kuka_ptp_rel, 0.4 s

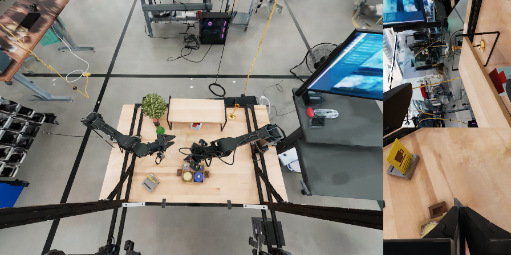R joints 18 105 92 -36 13 37, -108 23 216, 4 68 -73, 92 -32 -25, 4. L joints -28 64 42 3 -54 77, -31 121 279, 44 -88 -20, -6 19 -98, 78. Camera -302 11 1037, 42 1 -91, 1 -100 0

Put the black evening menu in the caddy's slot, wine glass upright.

R: PTP_REL {A1 -0.67, A2 7.41, A3 10.25, A4 -12.62, A5 -3.11, A6 -13.87}
R: GRIP(0.0)
L: GRIP(79.8)
